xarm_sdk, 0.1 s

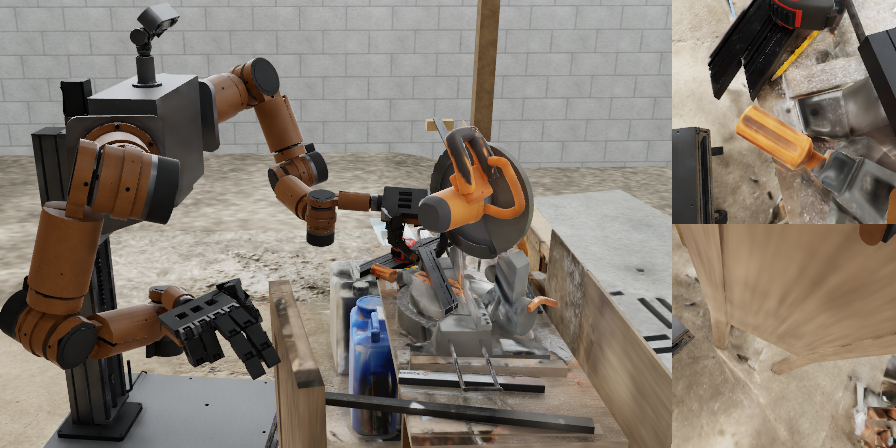R 277 -551 166, 54 0 -84, 0 100 1, 150, tips -94 -46 167, -184 -207 115, -161 -231 111, -37 -90 43, -19 -109 35. L 596 133 129, 8 1 -100, 82 56 7, 61, tips -95 72 151, -109 133 154, -86 153 153, -36 90 43, -18 109 35. Camera 553 -1776 902, -9 93 -34, 99 10 0
right.set_servo_cartesian([276.7, -551.0, 166.0, 179.6, 32.8, 179.7])
right.set_gripper_position(850)
right.move_thumb(-93.9, -45.7, 167.1)
right.move_index(-184.0, -206.7, 115.2)
right.move_middle(-160.8, -231.2, 110.9)
right.move_ring(-37.3, -90.4, 42.9)
right.move_little(-19.1, -109.4, 34.8)
left.set_servo_cartesian([595.5, 133.1, 128.8, 175.9, 2.5, 124.1])
left.set_gripper_position(341)
left.move_thumb(-94.9, 72.1, 150.7)
left.move_index(-109.4, 133.3, 154.0)
left.move_middle(-85.8, 152.8, 152.5)
left.move_ring(-36.3, 90.3, 43.5)
left.move_little(-18.3, 109.1, 35.4)

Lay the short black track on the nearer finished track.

right.move_index(-183.4, -206.3, 115.8)
right.move_ring(-37.6, -90.6, 42.3)
left.set_servo_cartesian([596.1, 131.0, 128.6, 175.8, 2.5, 124.1])
left.set_gripper_position(336)
left.move_thumb(-94.9, 71.9, 150.9)
left.move_index(-109.2, 133.1, 154.0)
left.move_middle(-85.5, 152.4, 152.6)
left.move_ring(-36.6, 90.5, 43.1)
left.move_little(-18.7, 109.3, 34.7)
